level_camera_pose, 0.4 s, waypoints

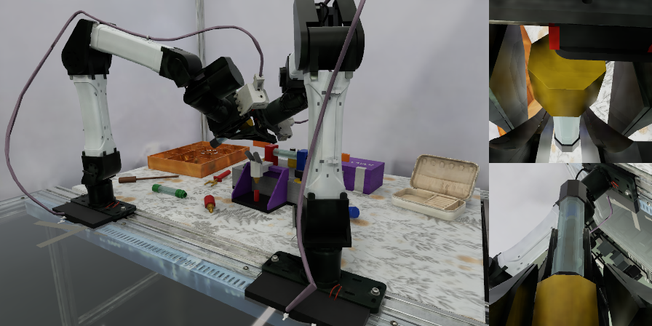R -28 132 856, -79 50 35, 21 76 -61, 54. L -35 143 866, 52 46 72, 25 72 -64, 21. Camera 350, 0 26 97, 100 1 0
R493533464421550535521576439054 L491536466552546572525572436021

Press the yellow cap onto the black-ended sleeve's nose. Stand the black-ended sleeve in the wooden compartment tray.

R500529461422550537520576439054 L488537467549549573519575437000
